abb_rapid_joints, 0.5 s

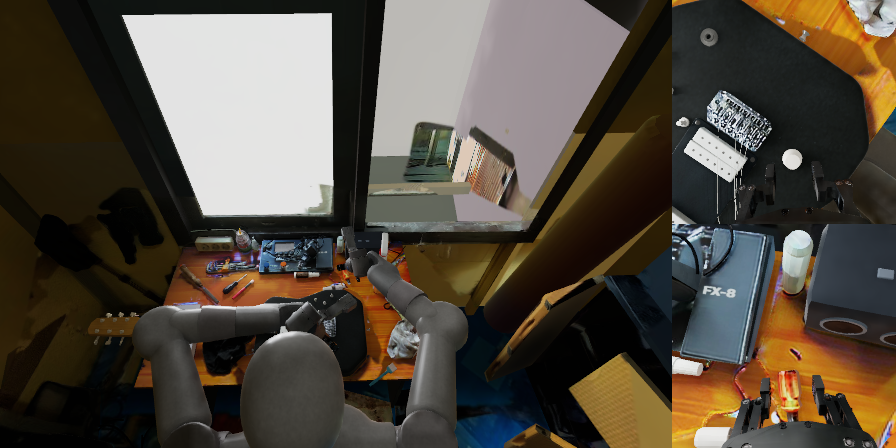R joints 84 20 -101 -52 115 37 -25, 684 -111 72, 56 13 -82, 22 -97 0, 39. L joints -93 24 99 -109 -137 48 51, 359 -38 112, 21 -27 -94, -79 -61 0, 35. Camera -115 -46 1165, 69 -2 -73, -3 -100 0
T_ROB_R: MoveAbsJ [83.9,19.7,-101.4,-52.0,115.3,36.7,-24.6], vmax, fine, tool0;
T_ROB_R: g_MoveTo 38.9;
T_ROB_L: MoveAbsJ [-93.2,23.7,98.9,-109.5,-137.3,48.2,50.7], vmax, fine, tool0;
T_ROB_L: g_MoveTo 35.0;

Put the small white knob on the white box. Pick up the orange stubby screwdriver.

T_ROB_R: MoveAbsJ [79.7,17.1,-103.8,-46.8,110.7,33.4,-18.2], vmax, fine, tool0;
T_ROB_R: g_MoveTo 39.2;
T_ROB_L: MoveAbsJ [-87.4,22.7,101.5,-108.0,-129.0,45.8,48.1], vmax, fine, tool0;
T_ROB_L: g_MoveTo 36.2;
